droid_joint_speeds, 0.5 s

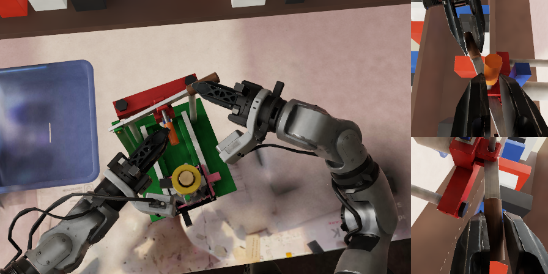R joints -67 -41 18 5 -26 -31 44, 367 4 250, 51 83 -24, -11 33 94, 16. L joints -74 99 -72 -41 -2 5 17, 306 66 225, 70 -71 3, 1 -3 -100, 12. Camera 107 22 899, 27 -3 -96, -9 -100 0

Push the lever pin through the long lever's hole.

[0.00, 0.00, 0.00, 0.00, 0.00, 0.00, 0.00, 1.00, -0.01, -0.02, 0.01, 0.05, -0.02, -0.01, -0.03, 1.00]
